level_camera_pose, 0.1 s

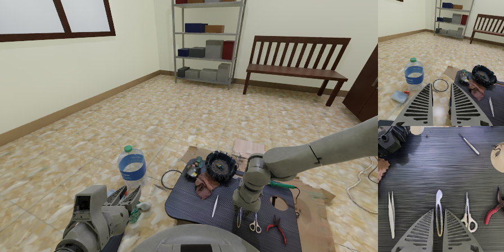R 240 710 367, 5 99 9, 92 -1 -40, 22. L -191 463 315, 9 46 88, 99 -11 -4, 43. Base. Camera 727, 0 54 84, 100 -1 0
R560678342505599509592499460022 L452616329509546588599489496043 B500500500

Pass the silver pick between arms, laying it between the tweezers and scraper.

R560677342505599509592499460024 L458619331514552584599485493018
